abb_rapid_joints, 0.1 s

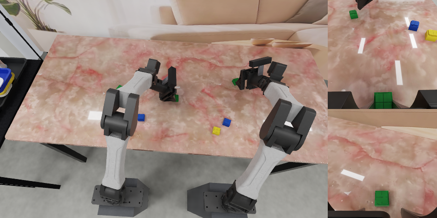R joints -20 130 97 -9 -31 -25, 564 -347 51, 78 27 -57, 33 -94 1, 65. L joints -12 132 101 -39 53 66, 459 13 33, 4 -82 -57, -100 -4 -1, 29. Camera -2 45 787, 46 2 -89, 5 -100 1
T_ROB_R: MoveAbsJ [-19.8,130.0,97.2,-8.8,-30.9,-25.2], vmax, fine, tool0;
T_ROB_R: g_MoveTo 64.7;
T_ROB_L: MoveAbsJ [-11.7,132.1,101.1,-39.2,52.9,66.2], vmax, fine, tool0;
T_ROB_L: g_MoveTo 29.4;

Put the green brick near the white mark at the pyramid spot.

T_ROB_R: MoveAbsJ [-18.8,133.6,102.7,-8.8,-30.9,-25.1], vmax, fine, tool0;
T_ROB_R: g_MoveTo 64.5;
T_ROB_L: MoveAbsJ [-12.9,133.6,102.2,-38.6,52.9,66.0], vmax, fine, tool0;
T_ROB_L: g_MoveTo 24.0;
